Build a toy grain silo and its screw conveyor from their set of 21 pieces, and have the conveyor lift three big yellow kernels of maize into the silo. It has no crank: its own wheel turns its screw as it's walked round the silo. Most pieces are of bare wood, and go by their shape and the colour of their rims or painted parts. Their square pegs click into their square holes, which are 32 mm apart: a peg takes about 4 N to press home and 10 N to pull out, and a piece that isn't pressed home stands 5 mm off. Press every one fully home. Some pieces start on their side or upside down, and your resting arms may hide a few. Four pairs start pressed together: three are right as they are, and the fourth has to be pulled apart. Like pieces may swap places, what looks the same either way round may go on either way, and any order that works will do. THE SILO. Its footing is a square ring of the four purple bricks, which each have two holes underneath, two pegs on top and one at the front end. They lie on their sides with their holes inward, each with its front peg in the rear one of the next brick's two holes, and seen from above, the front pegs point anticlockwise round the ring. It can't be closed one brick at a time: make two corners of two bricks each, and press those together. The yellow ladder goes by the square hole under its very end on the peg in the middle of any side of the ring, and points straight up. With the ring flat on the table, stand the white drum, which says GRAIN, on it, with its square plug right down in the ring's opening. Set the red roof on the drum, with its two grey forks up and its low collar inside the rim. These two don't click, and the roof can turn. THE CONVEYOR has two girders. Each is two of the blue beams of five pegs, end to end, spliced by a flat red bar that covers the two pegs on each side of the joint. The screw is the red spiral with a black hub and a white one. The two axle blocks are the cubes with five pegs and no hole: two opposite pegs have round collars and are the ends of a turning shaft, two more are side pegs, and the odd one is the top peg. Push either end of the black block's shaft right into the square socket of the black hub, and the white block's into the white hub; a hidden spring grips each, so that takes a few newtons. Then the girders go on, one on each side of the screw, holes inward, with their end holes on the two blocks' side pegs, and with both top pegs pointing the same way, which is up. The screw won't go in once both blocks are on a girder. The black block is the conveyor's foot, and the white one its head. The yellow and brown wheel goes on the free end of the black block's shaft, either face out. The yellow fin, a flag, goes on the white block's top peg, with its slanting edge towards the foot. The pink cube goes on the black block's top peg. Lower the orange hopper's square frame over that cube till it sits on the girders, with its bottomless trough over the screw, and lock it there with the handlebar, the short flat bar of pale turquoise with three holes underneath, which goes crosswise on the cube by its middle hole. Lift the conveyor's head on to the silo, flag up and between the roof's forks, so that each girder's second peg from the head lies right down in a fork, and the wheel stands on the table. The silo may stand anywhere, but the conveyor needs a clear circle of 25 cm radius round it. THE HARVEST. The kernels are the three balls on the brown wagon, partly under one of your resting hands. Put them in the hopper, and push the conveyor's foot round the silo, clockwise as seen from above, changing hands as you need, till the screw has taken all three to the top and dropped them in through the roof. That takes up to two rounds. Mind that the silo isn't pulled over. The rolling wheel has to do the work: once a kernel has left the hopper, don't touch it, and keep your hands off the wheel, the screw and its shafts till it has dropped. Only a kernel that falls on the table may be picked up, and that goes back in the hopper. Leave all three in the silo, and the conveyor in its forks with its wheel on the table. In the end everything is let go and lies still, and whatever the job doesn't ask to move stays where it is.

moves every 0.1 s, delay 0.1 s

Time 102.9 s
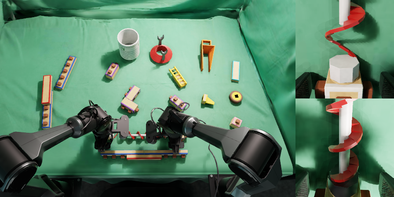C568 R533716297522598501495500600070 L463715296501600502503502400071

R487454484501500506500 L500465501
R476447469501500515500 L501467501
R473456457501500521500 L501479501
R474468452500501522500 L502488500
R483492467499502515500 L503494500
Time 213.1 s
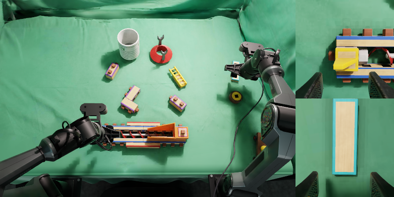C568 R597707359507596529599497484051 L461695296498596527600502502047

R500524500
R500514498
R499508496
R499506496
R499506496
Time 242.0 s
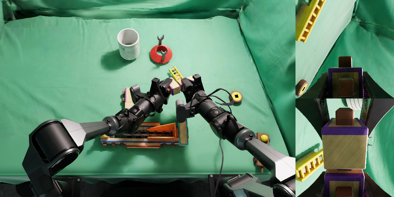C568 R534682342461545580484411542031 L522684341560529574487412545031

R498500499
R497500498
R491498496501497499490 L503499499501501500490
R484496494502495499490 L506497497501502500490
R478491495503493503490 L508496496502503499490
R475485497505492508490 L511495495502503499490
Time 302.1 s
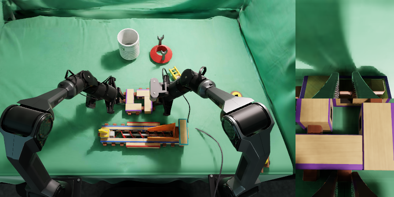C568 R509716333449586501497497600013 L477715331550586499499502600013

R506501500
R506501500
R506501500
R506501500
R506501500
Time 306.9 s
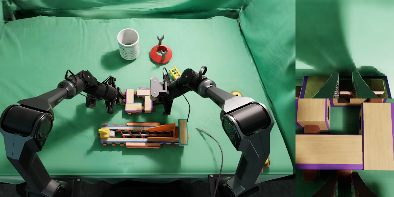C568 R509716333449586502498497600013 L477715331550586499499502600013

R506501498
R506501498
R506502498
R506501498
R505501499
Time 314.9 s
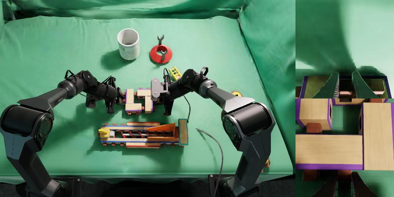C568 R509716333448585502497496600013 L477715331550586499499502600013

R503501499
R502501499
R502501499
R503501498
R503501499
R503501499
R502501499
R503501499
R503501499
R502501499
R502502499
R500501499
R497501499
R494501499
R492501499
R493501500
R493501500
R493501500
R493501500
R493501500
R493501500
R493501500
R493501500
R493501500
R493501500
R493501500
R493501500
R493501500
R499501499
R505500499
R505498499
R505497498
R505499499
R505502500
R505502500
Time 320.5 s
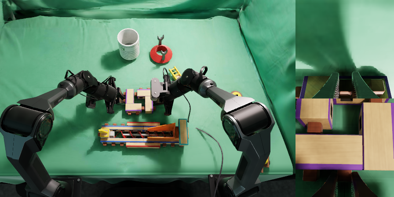C568 R509716333449586501496497600013 L477715331550586499499502600013

R494501500
R494501500
R494501500
R494501500
R494501500
R494501500
R494501500
R494501500
R494501500
R494501500
R500500500
R505500500
R506498500
R506496500
R506499500
R506502500
R505502500
R505501500
R505501501
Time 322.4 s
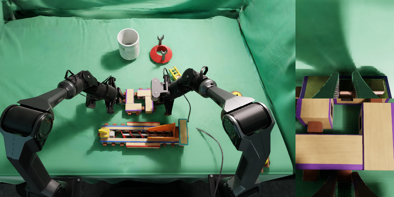C568 R509716333449586501496497600013 L477715331550586499499502600013

R505501501
R505501500
R505501500
R505501501
R505501501
R505501500
R505501501
R505501501
R505501500
R505501500
R504498500500502500490
R504495500500503500490
R503497500500504500490
R502500500500504500490
R501501500500503500490 L500502500
R500501500
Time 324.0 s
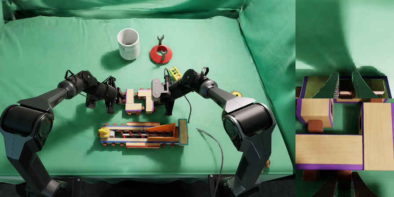C568 R510716333449586502497496600013 L477715331550586499499502600013

R497500501
R495500501
R492500501
R490501500
R491501500
R491501500
R491501501
R491501500
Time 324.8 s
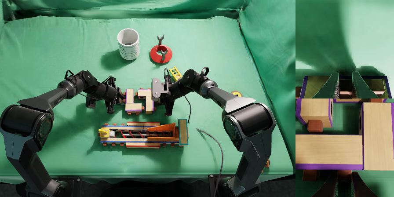C568 R510716333449586502498497600013 L477715331550586499499502600013

R491501500
R491501500
R491501500
R491501500
R491501500
R491501500
R491501500
R491501500
R491501500
R497501500
R503500500
R504498500
R503497499
R503499499
R503501500
R502501501
R502500501
R502500500
R502500500
R502500500
R502500501
R502500501
hold
R502500500
R502500500
R502500500
R502500501
R502500501
R500501501
R498501501 L500502500
R498501501 L500502500
R498502500
R496502500
R493502500 L500502500
R491502500 L500502500
R489502501 L500502500
R489502501
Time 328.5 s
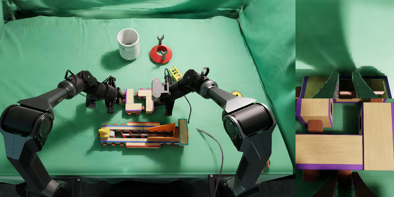C568 R510716333448586502498497600013 L477715331550586499499502600013

R489502501
R490502501
R490502501 L500502500
R490502501
R490502501 L500502500
R490502501
R490502501
R490502501
R490502501
R490502501
R490502501
R490502501
R496501500 L500502500
R502501500
R502499500 L500502500
R502498499 L500502500
R502500499
R502503499
R502502500
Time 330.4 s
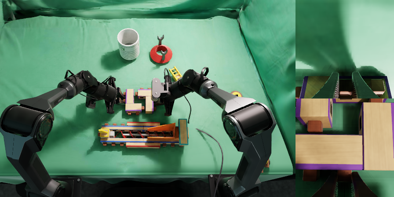C568 R510716333448586502498497600013 L477715331550586499499502600013

R501502500 L500502500
hold
R501502500 L500502500
R501502500
R501502500 L500502500
R501502500 L500502500
R501502500 L500502500
R501502500 L500502500
R502502500 L500502500
R502502499
R501502499 L500502500
R501502500
R501499500 L500499500
R501497499 L500496500
R501495499 L500497500
R501492499 L500497500
R501493500 L500497500
R501493501 L500497500
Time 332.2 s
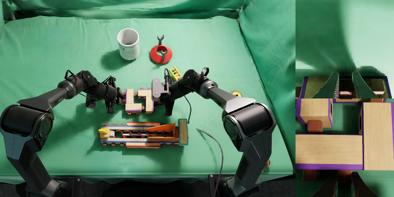C568 R510716333448586502498497600013 L477715331550586499499502600013

R500493501 L500497500
R500493501 L500497500
R500493501 L500497500
R500493501 L500497500
R499494501 L500497500
R498494501 L500497500
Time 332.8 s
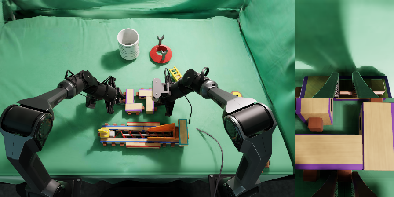C568 R511716333450586502498497600013 L477715331550586499499502600013

R498494501 L500497500
R498494501 L500497500
R497495501 L500497500
R497495501 L500497500
R497495502 L500497500
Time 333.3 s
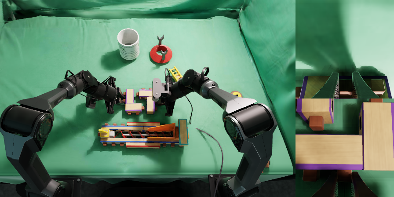C568 R511716332450587502499497600013 L477715331550586499499502600013

R498496502 L500497500
R498496502 L500497500
R498496503 L500497500
R498497503 L500497500
R498497503 L500497500
R498498502 L500497500
R499498502 L500497500
R499498502 L500497500
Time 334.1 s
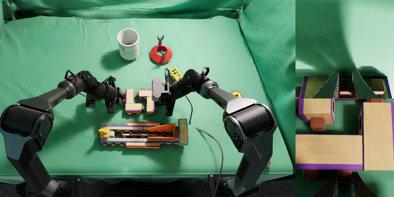C568 R511715332450586502499498600013 L477715331550586499499502600013

R499499502 L500497500
L500497500
L500497500
L500497500
L500497500
R498501501500499500490 L500497500
R495501501500498500490 L501497500
R495502501 L501498500
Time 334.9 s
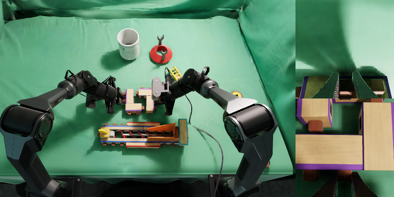C568 R510714333449586503499496600013 L477715331550586499499502600013

R497506498 L500498500
R499507496 L500498500
R499507496 L500498500
R499506496 L500498501
R499506496
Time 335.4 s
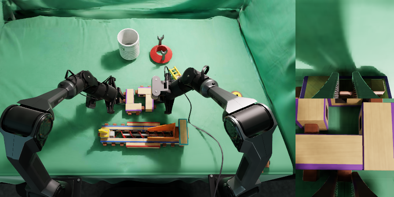C568 R510714334449586503499495600013 L477715331550587499498502600013

R499506496 L500498501
R499506496
R499505497
R500503498
R500502498
hold
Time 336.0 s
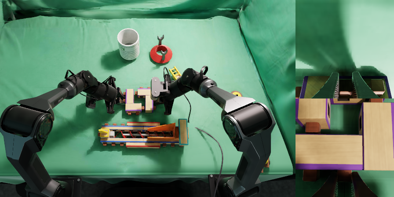C568 R510715333449586502498496600013 L477715331550587499498502600013

hold
R499501499
R498501499500499500490
R498502499
hold
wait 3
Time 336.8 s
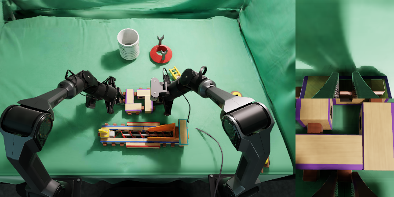C568 R509716333449586501497497600013 L477715331550587499498502600013

hold
R499500501
R498500501
R497500501
R496500501
R496500501
R496500502
R496500502
R494499502
R494499501
R493499501
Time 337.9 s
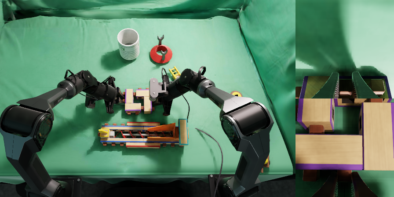C568 R508716333449586501496497600013 L476715332550587499498502600013

R493499501
R493499501501499500490
R494499501
R494499501
R494499501
R494499501
R494499501
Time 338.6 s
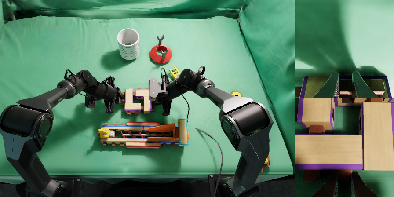C568 R508716333449586501496496600013 L476715332549587499498502600013

R495499500 L502500500
R496499500 L502500499
R496499499 L503500499
R496499499 L502500499
R496499499 L502500499
R496499499 L502500499
R496499499 L502500499
R496499499 L502500499
R496499499
R496499499
R496499499
R496499500
R496499500
R496499501
R496499501
R496499502
R496499502
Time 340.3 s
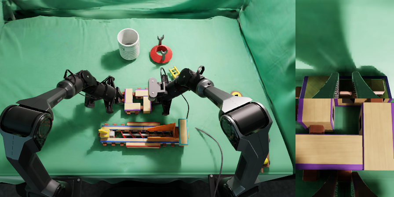C568 R507716333450586501496497600013 L476715332549587499498502600013

R496498502
R496498502
R496499503
R496499503
R496498502
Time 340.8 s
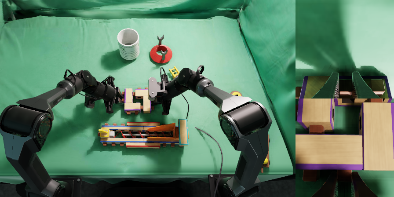C568 R507716333450587500495497600013 L476715332549587499498502600013

R496499502
R496499502
R496499502
R496499501
R496499501
R496499501
R496499501
R496499501
R496499501
R496499501
R496499501
R496499501
R496498501
R496499501
R497499502
R497498502
R498498502
R498498503 L502500499
R498498504 L502500499
R498499504
R498498505
R498498504 L502500499
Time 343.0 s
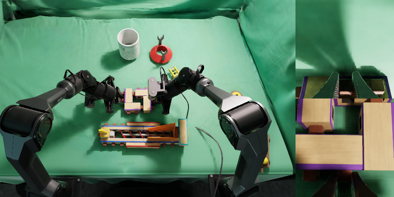C568 R507716334450587500495497600013 L476715332549587500497502600013

R497498504 L502500499
R496498504 L502500499
R496498504 L502500498
R496498503 L502500498
R496498503 L502500498
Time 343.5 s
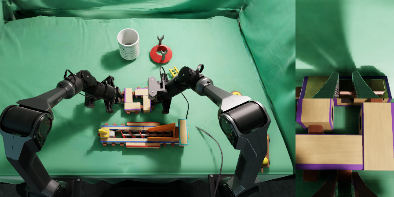C568 R507716334450587500494497600013 L476715332549587500497502600013

R496498502 L502500498
R496498502 L502500498
R496498502 L502500498
R496498502 L502500498
R496499502 L502500498
R496498502 L502500498
R496498502 L502500498
R496498502 L502500498
R496498502 L502500498
R496499502 L502500498
R496498502 L502500498
R496498502 L502500498
R496498503 L502500498
R497498503 L502500498
R497498504 L502500498
R497498504 L502500498
R497498504 L502500498
R497498505 L502500498
R496498505 L502500498
R496498505 L502500498
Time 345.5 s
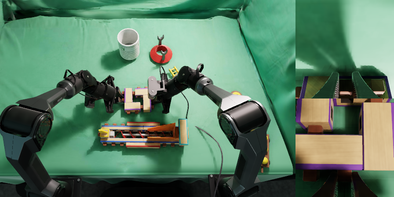C568 R507716335450587500494497600013 L476714332549587500497502600013

R497498503
R497498503
R497498503
R496498503
R496498503
R497498503
R497498503
R497498502
R497498502
R497498503
R497498503
R497498502
R497498502
R497498502
R497498502
R498498502
R497498502
R499499498
R501501493
R494498492 L505499497499502499490
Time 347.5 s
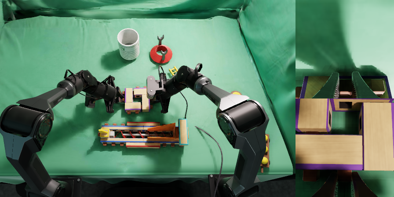C568 R506716335450587500494497600013 L476714332549587500497501600013

R486495491500500503490 L510497494
R484492496501500503490 L513496493499502498490
R482489500503501504490 L516495492498502497490
R483494495501500504490 L517494493499502497490
R482498487499497503490 L518493492499502497490
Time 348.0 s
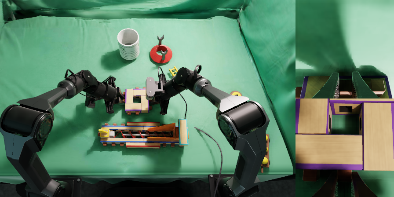C568 R505716334450587500495497600013 L477714332549587499499502600013

R481496484498496503490 L518493492499502497490
R479493481497495504490 L518493492499502497490
R479489488500497505490 L518494492499502497490
R479485496502499505490 L518493492499502497490
R492494498501500503490 L507497498499500499490
R505502500501501500490 L496502503500498501490
R506502501501502500490 L495502503
R508502500 L495502504500497501490
R507502500 L495502503
R507502500 L495502503
R507502500 L495502503
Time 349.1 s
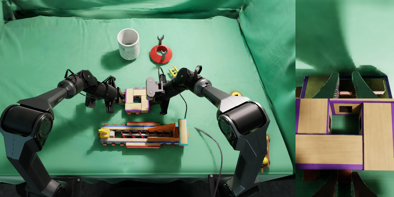C568 R505716334449586501495496600013 L477714332549587499500502600013

R507502500 L495502503
R507502500 L495502503
R507502500 L496502503
R507502500 L496502503
R506502499 L496502503
R505502499 L496502503
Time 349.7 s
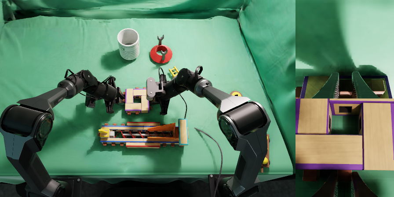C568 R505716334449586501496496600013 L477714332549587499500502600013

R505502499 L496502503
R505502499 L496502503
R504502500 L496501503
R504502500 L497501502
R504502500 L497501502
R504501501 L497501502
R503501501 L498501502
R503501501 L498501502
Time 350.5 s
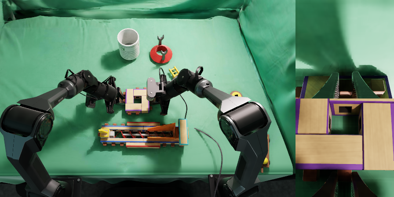C568 R506716333448586502496496600013 L477714331549587498500502600013

R503501501 L498501501
R502501501 L498501501
R502501501 L498501501
R502501501
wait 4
R501500501500500499518
R501501501500500499518
R500500500500500499513
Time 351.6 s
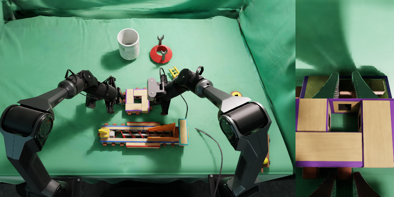C568 R508716334450586502497496600023 L477714331549587498498503600013

R491497498
R488495497 L502500499
R489496498
R499482499
R510469501
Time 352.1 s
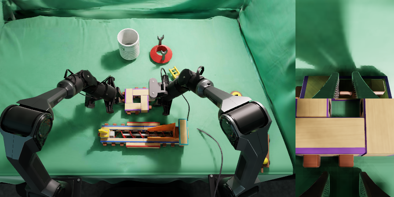C568 R508717333451587501496496600029 L476714332549587498498503600013

R521464510495511497500 L503499498
R530466520490521491500 L505499498501502499490
R534476527487531487500 L505499498
R536484529486536485500 L503499498
R536489530488538485500 L503499498
